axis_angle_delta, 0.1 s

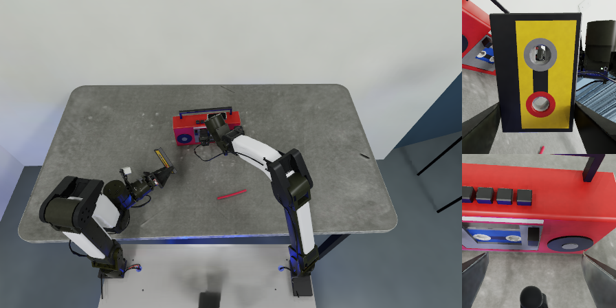R 473 -31 114, 70 8 -71, 13 -99 3, 84. L 291 147 151, 69 -72 -1, -46 -44 77, 64. Camera -199 -42 981, 56 -3 -83, -1 -100 3

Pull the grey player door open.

right position: 0.6 0.4 -0.3; rotation: 0.85 -0.42 0.31 0.9; gripper: 8.3
left position: 0.0 0.0 0.0; rotation: 0.14 -0.82 -0.56 0.1; gripper: 2.3
